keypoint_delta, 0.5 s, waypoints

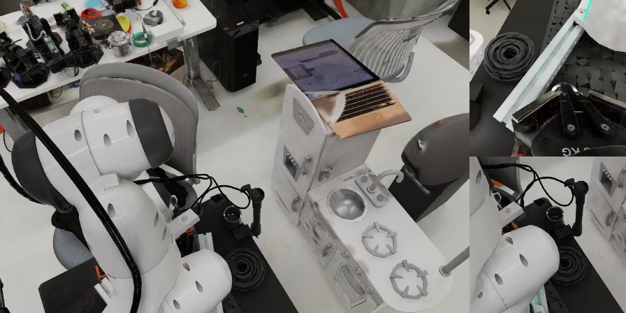R -124 1095 349, 45 74 -51, -75 0 -66, 5. Camera 1260, 0 83 55, 100 0 0

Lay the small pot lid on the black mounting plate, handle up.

R487470478488500488493500496
